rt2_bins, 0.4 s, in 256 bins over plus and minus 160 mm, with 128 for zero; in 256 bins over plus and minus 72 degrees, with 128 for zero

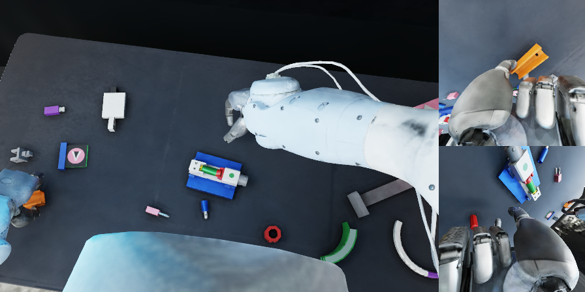R 490 -27 59, -28 19 -94, -94 16 31, 32, tips -54 -73 198, -51 -112 199, -27 -76 98, -7 -80 92, 11 -87 83. L 320 394 26, -8 25 -97, 96 29 -1, 27, tips -47 79 196, -48 116 197, -22 76 100, -3 78 94, 16 85 83. Camera 201 -15 773, 33 2 -94, 5 -100 0

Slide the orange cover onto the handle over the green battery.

0 128 128 128 128 128 128 169 128 128 128 128 128 128 128 128 128 128 128 128 128 128 128 128 128 140 128 128 128 255 128 128 128 128 128 128 128 128 128 128 128 128 128 128 128
